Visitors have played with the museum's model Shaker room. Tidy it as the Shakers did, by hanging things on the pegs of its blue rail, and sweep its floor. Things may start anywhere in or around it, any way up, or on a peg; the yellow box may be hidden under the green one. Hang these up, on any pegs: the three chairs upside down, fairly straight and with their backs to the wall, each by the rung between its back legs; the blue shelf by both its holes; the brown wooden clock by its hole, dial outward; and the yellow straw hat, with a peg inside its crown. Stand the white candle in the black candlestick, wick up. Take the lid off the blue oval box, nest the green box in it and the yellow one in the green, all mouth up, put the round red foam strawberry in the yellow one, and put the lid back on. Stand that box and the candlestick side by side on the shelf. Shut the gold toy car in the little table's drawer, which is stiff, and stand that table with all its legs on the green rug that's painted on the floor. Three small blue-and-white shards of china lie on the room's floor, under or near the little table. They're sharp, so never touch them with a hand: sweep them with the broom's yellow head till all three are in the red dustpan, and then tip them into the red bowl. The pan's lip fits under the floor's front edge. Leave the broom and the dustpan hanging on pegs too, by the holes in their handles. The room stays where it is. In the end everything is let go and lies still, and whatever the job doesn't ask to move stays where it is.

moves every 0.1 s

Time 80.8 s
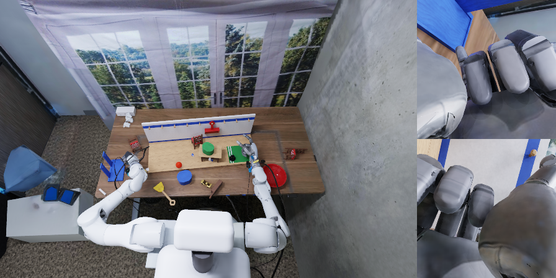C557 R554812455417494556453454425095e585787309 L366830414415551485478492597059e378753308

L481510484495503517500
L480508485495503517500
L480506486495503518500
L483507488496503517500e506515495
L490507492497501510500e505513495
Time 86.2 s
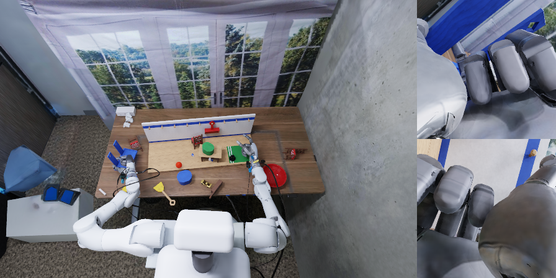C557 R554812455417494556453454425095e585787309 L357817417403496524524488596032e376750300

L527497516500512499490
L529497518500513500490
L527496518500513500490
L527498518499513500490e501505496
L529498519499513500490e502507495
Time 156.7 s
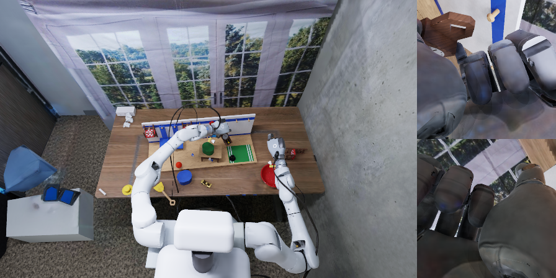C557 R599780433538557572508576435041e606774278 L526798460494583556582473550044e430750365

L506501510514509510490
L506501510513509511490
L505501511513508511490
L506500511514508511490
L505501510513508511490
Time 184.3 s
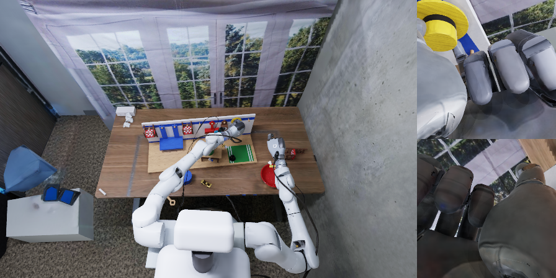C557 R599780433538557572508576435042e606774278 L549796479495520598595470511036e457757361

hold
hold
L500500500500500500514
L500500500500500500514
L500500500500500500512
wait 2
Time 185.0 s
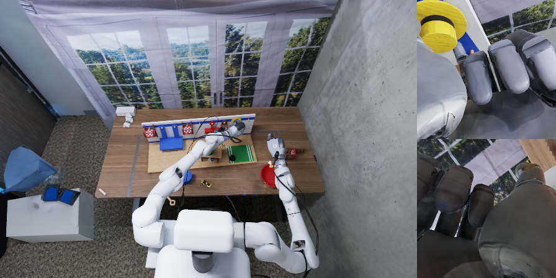C557 R599780433538557572508576435042e606774278 L549796479495520598595470511045e457757361

hold
hold
L499497501500500500514
L499495501500500500514
L499494491500500500506
L498495481
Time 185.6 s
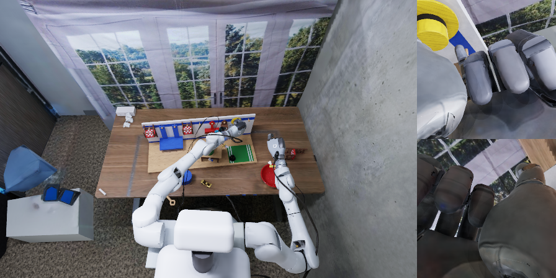C557 R599780433538557572508576435042e606774278 L549793477495519598595470511058e455759360

L498498473498497499500
L497500471495494498500
L493497473492490495500
L487494476491487494500
L479494479490485494500
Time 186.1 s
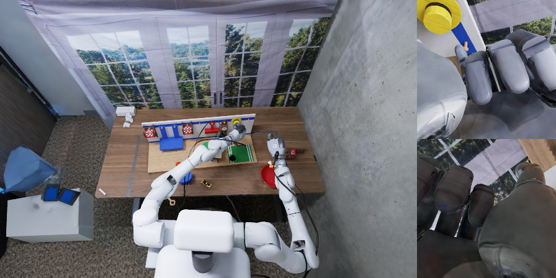C557 R599780433538557572508576435042e606774278 L545790465480531593589467531058e446768355

L475495481489485493500
L470494484490486492500
L467495485491486492500
L476499491494491496500
L476500492495492496500
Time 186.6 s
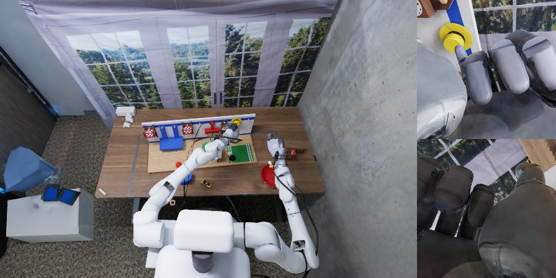C557 R599780433538557572508576435042e606774278 L532787458465548581576464554058e443775349

L468498490493489494500
L470498492494490494500
L470498492495492494500
L466500491494491493500
L463499492495490493500
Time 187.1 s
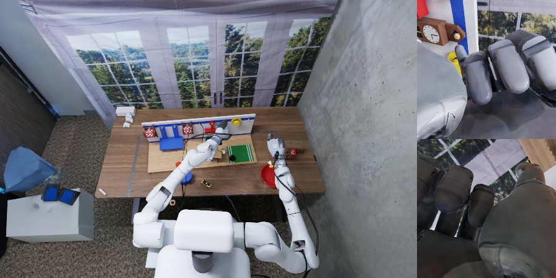C557 R599780433538557572508576435042e606774278 L517785454459560569561463570058e439779344

L464500492496490493500
L463501491496490493500
L461501491495490492500e484507487
L475502494497494495500e487504492
L474501495498494496500
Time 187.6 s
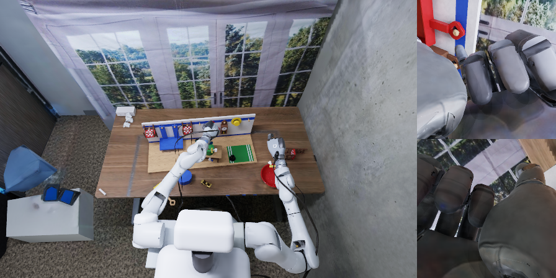C557 R599780433538557572508576435042e606774278 L502784451457569558546461580058e434783338

L469502492497493494500
L460502492497491493500
L472503494498493495500
L473504493498493495500
L468504491498492494500
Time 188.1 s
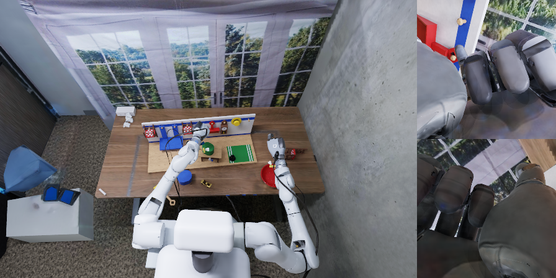C557 R599780433538557572508576435042e606774278 L487784448458576550531460586058e430786332

L461504491498491493500
L473504493499494495500
L473505493499494496495
L468505492499492494495
L461505491499490493500
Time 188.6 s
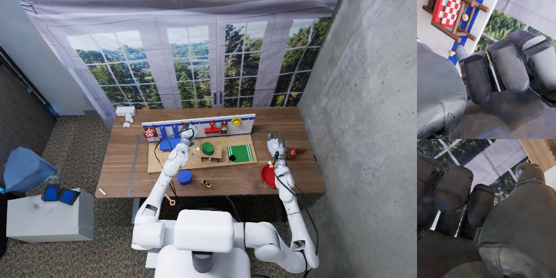C557 R599780433538557572508576435042e606774278 L472784446461581544514459590056e426789324

L474505492498494495500e490502487
L474505492499494495500e489502487
L467504492500492495500
L461506490499490494500
L475506492499494496500
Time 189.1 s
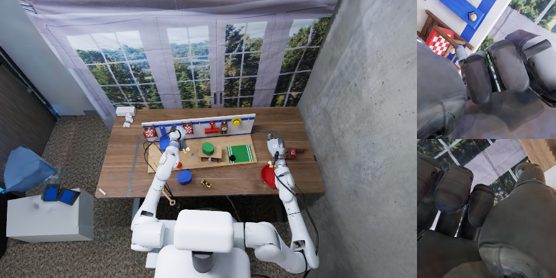C557 R599780433538557572508576435042e606774278 L457786443464585538498459591056e422791317

L475505492499493495500
L470505491500492494500
L463506490500490493500
L476506492499493495500
L476506492499493495494
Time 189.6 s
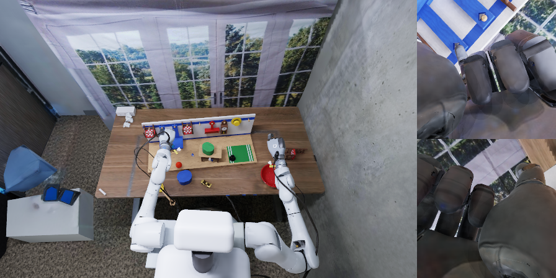C557 R599780433538557572508576435042e606774278 L443787439468589533482460590054e421793310

L471505490500491494494
L463507489500489494500
L476506492500493496500
L476506492500493496500
L471506490500491494500
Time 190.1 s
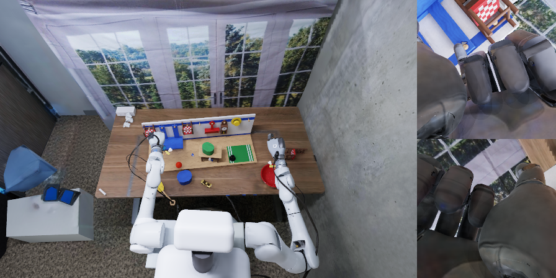C557 R599780433538557572508576435042e606774278 L429789436471591529465462586050e422794304

L465507488500489493500
L478505492500493496500
L478506491500493496500e497500492
L471507489500490495500e498500491
L464508488500489495500
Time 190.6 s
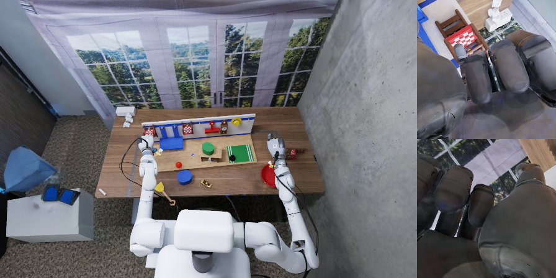C557 R599780433538557572508576435042e606774278 L415792432476594525448466578050e422795300

L479506492500493496500
L479507492500493496494
L472508489501490495494
L465509487501488494500
L466510487501488494500
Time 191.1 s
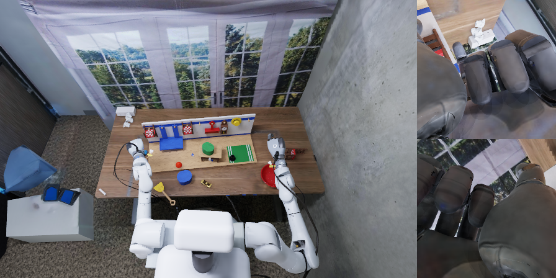C557 R599780433538557572508576435042e606774278 L401795428480595523433470568044e425796297

L466510487501488494500
L468510487501488495500
L468511487501488495500
L468512486501488494500
L470510487501488495500
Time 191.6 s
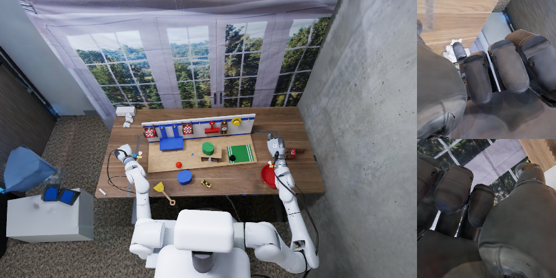C557 R599780433538557572508576435042e606774278 L384800421485597521417476551044e428796296

L470509487502487496495
L470510487502487495495
L472511487502488495500
L472510487502488496500
L471512485502487496500e503500505
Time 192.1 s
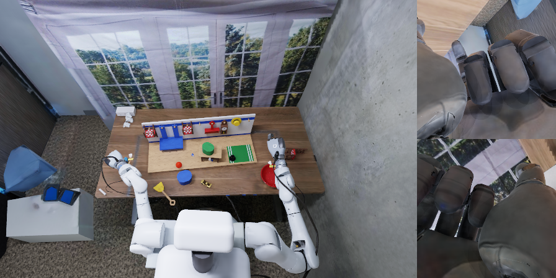C557 R599780433538557572508576435042e606774278 L369805415487597521406481530039e432797298

L475511487502488496500
L476511486502488496500
L474512485503486496500
L478511486502488497500
L480512486502488497500
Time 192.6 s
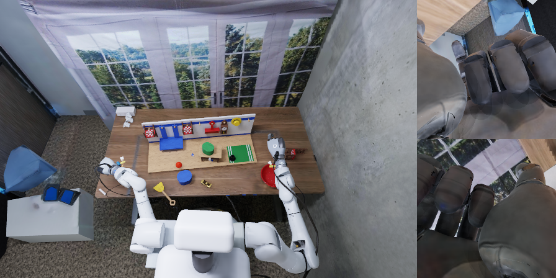C557 R599780433538557572508576435042e606774278 L357810408488597522401486507039e435797302

L476513483503485497500
L482512486502488497500
L483512487502488497500
L479514483503485497500
L485511487502489497500
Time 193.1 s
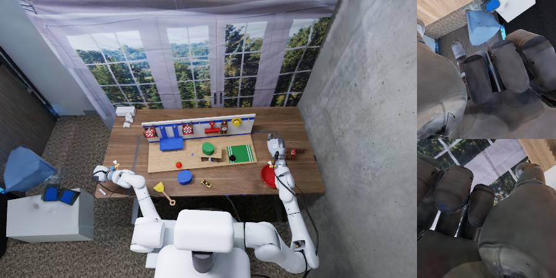C557 R599780433538557572508576435042e606774278 L346817400487596523402491483039e439796308

L487512486502488497500
L482514481502483498500
L483518479502481497500
L486517481502481497500e503493525
L489517481502481497500
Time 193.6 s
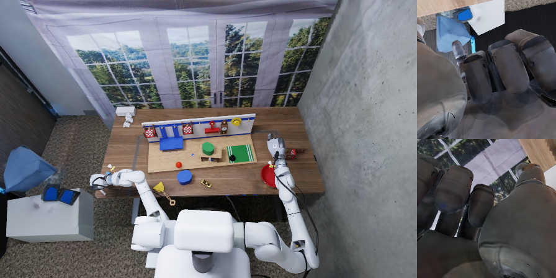C557 R599780433538557572508576435042e606774278 L338824389483596521412495453039e442793318

L492516481502481497500
L497517482502481497500
L500516485501483497500e512483535
L501510492500489497500e513486528
L504510495501491496500
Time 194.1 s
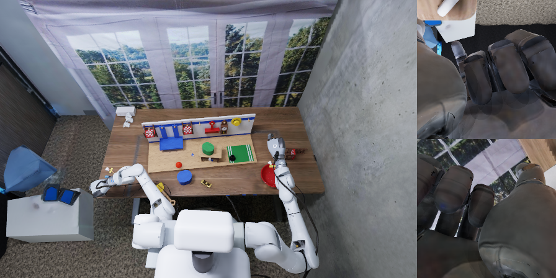C557 R599780433538557572508576435042e606774278 L336831381481597517428498431039e446787331

L502510493501490497500
L502510493500490497500e505485523
L501507495500492498500e506484523
L503505500501496498500
L503506500501497498500
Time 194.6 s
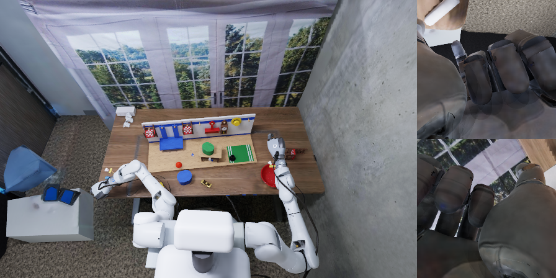C557 R599780433538557572508576435042e606774278 L337834378482597515437500422039e447782340

L501506498500495498500
L501507497500494498500e502485518
L500505498500495498500e502484519
L504507500501495497500
L502505501501498498500
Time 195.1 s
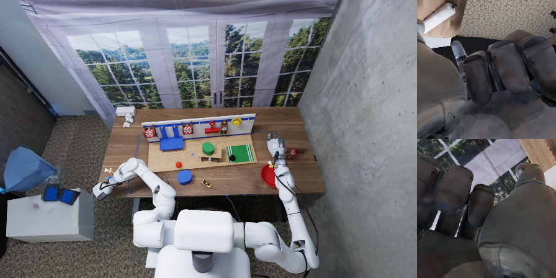C557 R599780433538557572508576435042e606774278 L337838377484598512444501417039e447777346

hold
L498499499
L498499499
L498500499
L498500499
L498500499
L498500499
L498500499
L498500499
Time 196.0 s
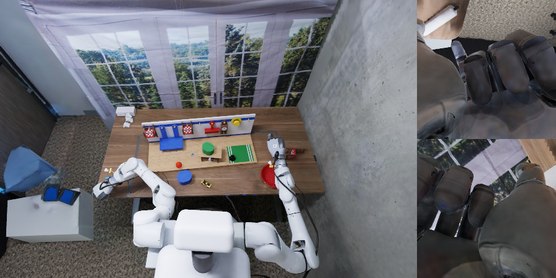C557 R599780433538557572508576435042e606774278 L337838377484598513444502417039e447776346

hold
hold
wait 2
L498507501
L497515503500499500500
L497516503
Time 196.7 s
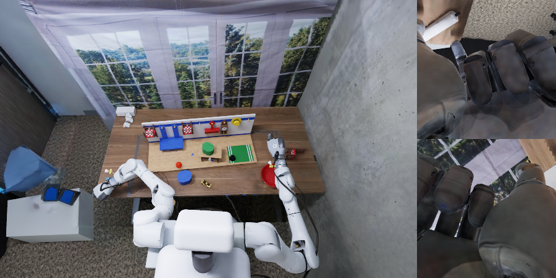C557 R599780433538557572508576435042e606774278 L336842377484598513444502417039e446776347

L497513503
L496508503500500500476e498492508
L495504504500500500476e497490509
L500504503501499499479
L501501503501500499487
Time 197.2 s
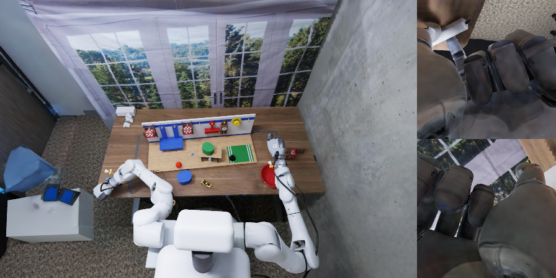C557 R599780433538557572508576435042e606774278 L334845378483598513445501417009e444773350

L501500501500500500493
L501500501500500500493
L501501501500500500493
L501493502
L501485502
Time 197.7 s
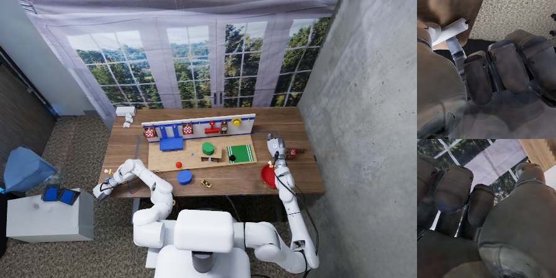C557 R599780433538557572508576435042e606774278 L334843378484598512445501417009e444773350

L500477502
L501476502
L502485502
L502495503e504496504
L502501502e503496504
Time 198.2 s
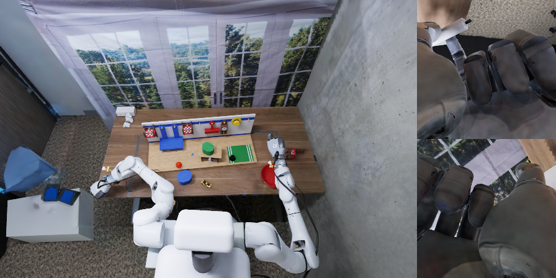C557 R599780433538557572508576435042e606774278 L334836378483598512445501417009e446773350

L502501502
L502500502
L502500502
L502499502
L502500502
L502500502
L502500502
L502500502
L501500501
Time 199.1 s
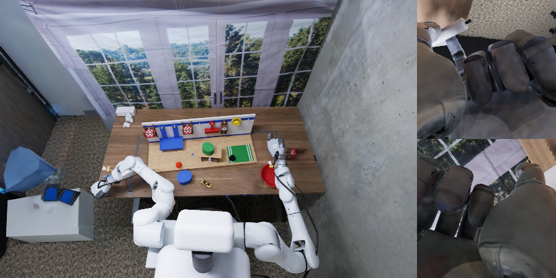C557 R599780433538557572508576435042e606774278 L334836379483598512445501417009e446772351

L501499501
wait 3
R498503496499499505500 L499492505498505502493
R496507492499497510500 L497485509495509504493
R495510489499496513500 L497484516494513505493
R495514487499497516500 L498484521493516505493
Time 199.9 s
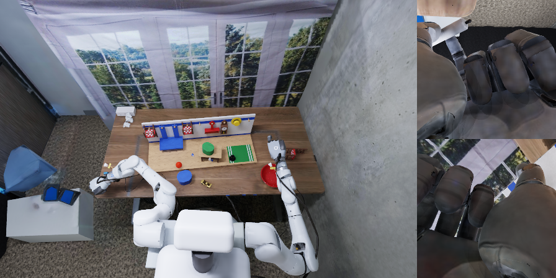C557 R596782431525563574499576435042e604774275 L333830384479597509434493426009e449775348

R495515485499497517500 L500485525492517506493
R495516485498496518500 L501488527492517506493
R496515485498496518500 L505490528493518505493
R496515485498497517500 L507490527493518505493e501520476
R495515485497497517500 L511490526492518505493e498522472
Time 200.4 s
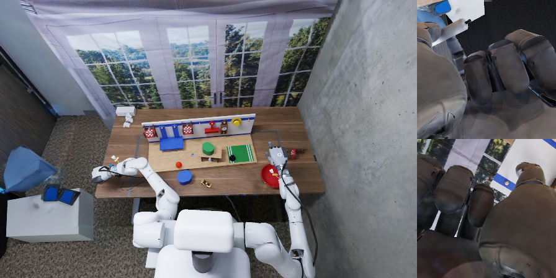C557 R592789423498568573479571433042e600776269 L336823398473596505415479451009e452781340

R495514485497497518500 L511488525491518507493
R496513486497498518500 L515487525492518507493
R496514486496498518500 L519489525493518506493e496517472
R494513486496498517500 L523491524493517505493e492518470
R495513486496498516500 L522489522492517507493
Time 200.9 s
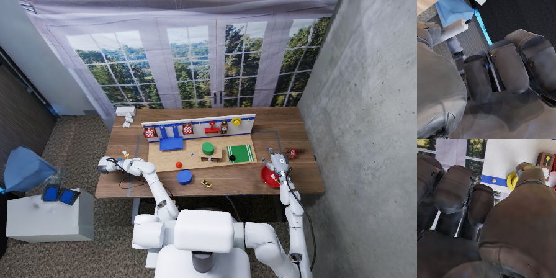C557 R588795417471566569461558429042e597778266 L345817412464593503408465483009e450789328

R497509491497499510500 L515492514494511505493
R498509492497499510500 L517493512495510504493
R495508490497499514500 L522490517494513505493e487510478
R496509491497499511500 L519492514495511505493e483509480
R495510491496499510500 L519492513495511506493
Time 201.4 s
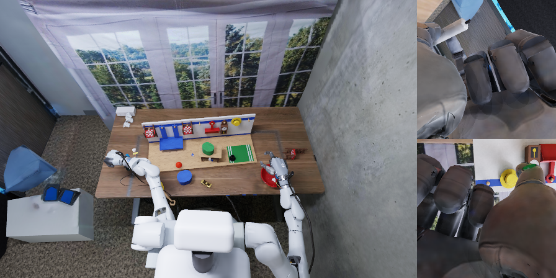C557 R586798413457562566452546425042e595779264 L355813419457590503410457505009e447793320

R494509491496499513500 L525491515494512506493
R494509491496499511500 L523492514495511505493
R494509491496500511500 L524492513495511505493e489505487
R493508491495500513500 L526491514494511506493e487504486
R493509491495499511500 L526491514494511506493
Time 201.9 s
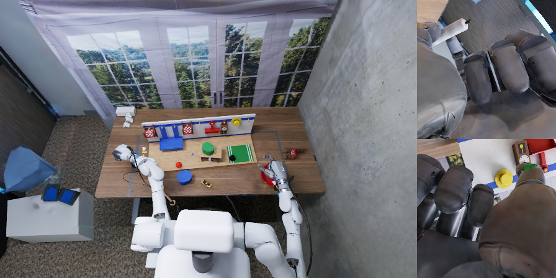C557 R583801409443555562444529422042e592779261 L368808426450586504417451526009e444795314

R494509492496500510500 L527492513495511506493
R493508492495500512500 L529491513495511506493
R493509492495500512500 L528493513495511506493
R493508493495500511500 L529492513495511506493
R493508492494500511500 L531492512494511506493
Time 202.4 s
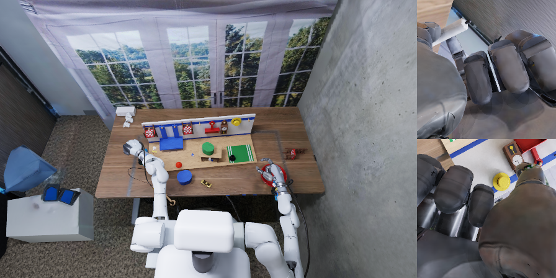C557 R580804405433546558440511421042e590780259 L383804433442581507429446546009e442796310

R493507492494501511500 L532492512495511506493
R492507493495501511500 L531493511496510507493
R491507493494500511500 L532494511495510507493
R492507493494501511500 L535494511495511507493
R495504496497501506500 L521495507498507504493
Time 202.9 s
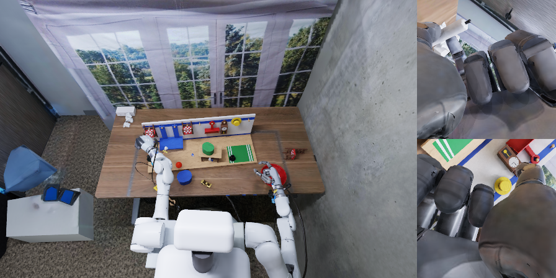C557 R577807402426537555438493422042e587780256 L399800438435575512445443561009e441796308

R494505496496500506500e500498496 L522497505498506504493
R493505495494501509500 L528496507497508506493
R491507494494501510500 L537496510496510507493e491500499
R493505495496500507500 L524497506497507505493e491500500
R494506496496500507500 L524496506498507505493
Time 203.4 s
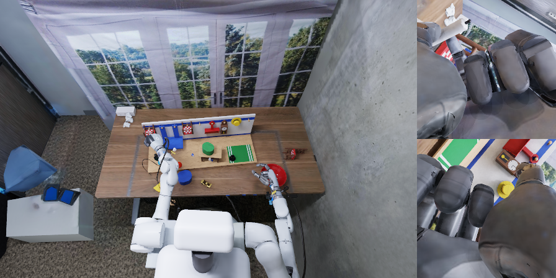C557 R574809401422531554439478424042e585780254 L412798441431570517458442570009e439796308

R494505496494501509500 L529495506498508506493
R492507495493501510500 L537496507498510507493
R493504496496501506500 L525497505499506505493
R494505496496501506500 L525499504498506504493
R493506496494501509500 L530499505498508505493
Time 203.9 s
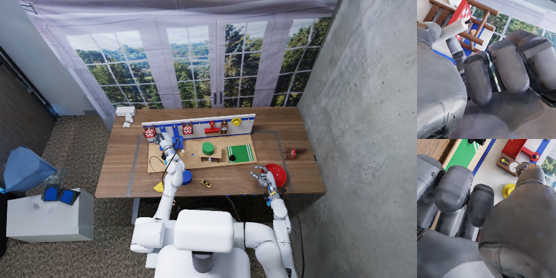C557 R571812399419524553442462428042e584780252 L427797444427564524473441576009e439796308

R492508496493502510500 L536497506498509507493
R494505497496501506500 L525497504499506505493
R495506497496501506500 L526498504499506504493
R495508498494501509500 L530498505499507505493e495499505
R493510497493501510500 L538498506499509506493e495498507
